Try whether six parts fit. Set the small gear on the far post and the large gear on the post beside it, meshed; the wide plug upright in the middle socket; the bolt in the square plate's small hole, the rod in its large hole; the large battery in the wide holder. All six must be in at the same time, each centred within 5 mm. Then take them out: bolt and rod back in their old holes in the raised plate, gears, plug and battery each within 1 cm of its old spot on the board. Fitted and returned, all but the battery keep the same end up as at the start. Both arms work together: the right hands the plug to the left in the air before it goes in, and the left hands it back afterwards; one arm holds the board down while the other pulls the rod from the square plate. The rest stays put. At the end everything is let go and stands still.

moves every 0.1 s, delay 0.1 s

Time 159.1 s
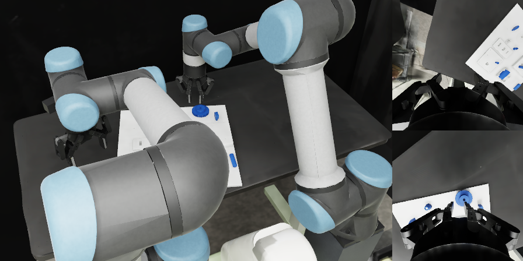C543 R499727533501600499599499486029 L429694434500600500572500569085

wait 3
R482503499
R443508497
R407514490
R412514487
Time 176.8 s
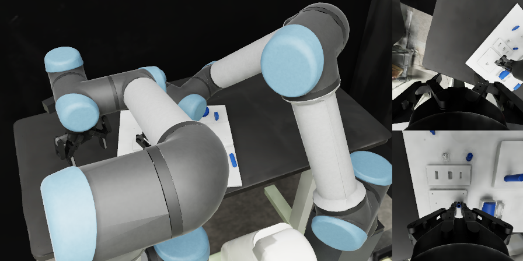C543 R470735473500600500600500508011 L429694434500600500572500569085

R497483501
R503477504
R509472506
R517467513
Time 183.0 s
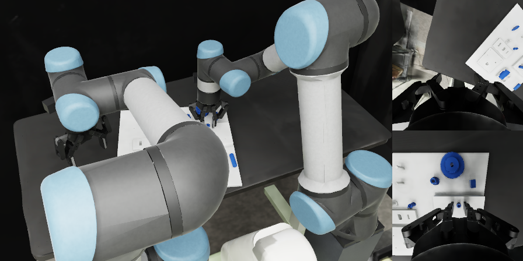C543 R510735508500600499600500508027 L429694434500600500572500569085

R499492501
R499489502
R498486503
R497478496500500500519
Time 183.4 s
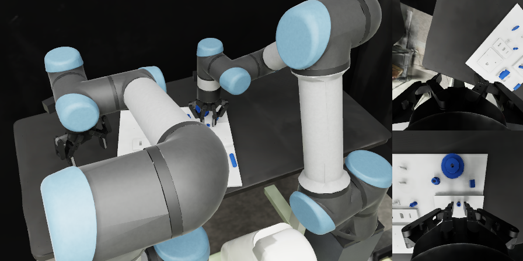C543 R510733508500600499600500508027 L429694434500600500572500569085

R496471488500500500519
R493469479501500500519
R489471476501500501507
R491482483
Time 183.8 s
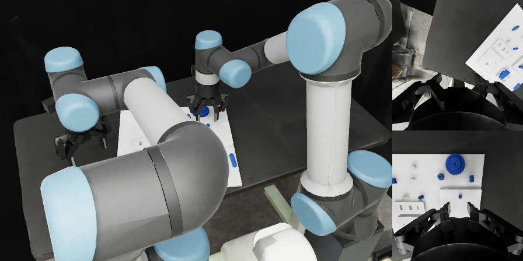C543 R508724504500600499600500508046 L429694434500600500572500569085

R496491492
hold
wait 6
R488506481
R466519437
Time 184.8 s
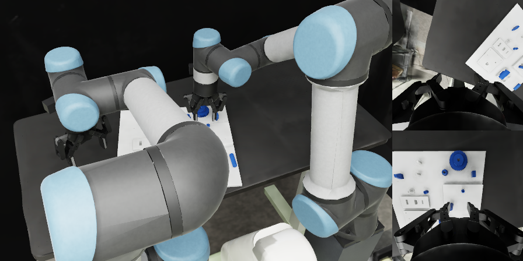C543 R506721500500600499600500508046 L429694434500600500572500569085

R452531396
R460530399
R481517444
R496506484
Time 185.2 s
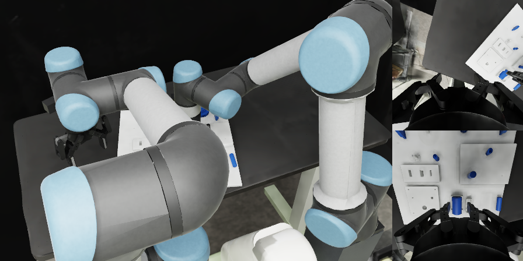C543 R493729470499600500600501508046 L429694434500600500572500569085

R501502500
R501502500
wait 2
R500504500
R500506500
R500507500
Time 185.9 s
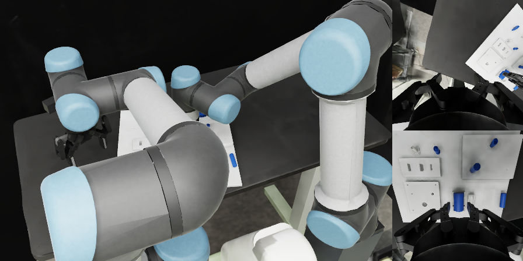C543 R492731468500600499600501508046 L429694434500600500572500569085

R501506500
R501506500
R501506500
R500505500
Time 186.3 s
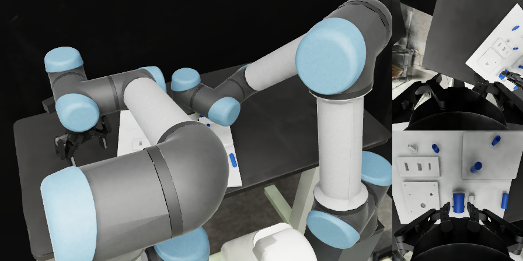C543 R492733468499600499600501508046 L429694434500600500572500569085

R500504500
R500504500
R500504500
R501504500
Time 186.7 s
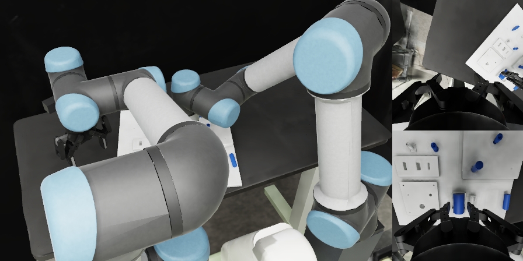C543 R492734468500600499600501508046 L429694434500600500572500569085

R501504500
R501504500
R500504500
R500503500
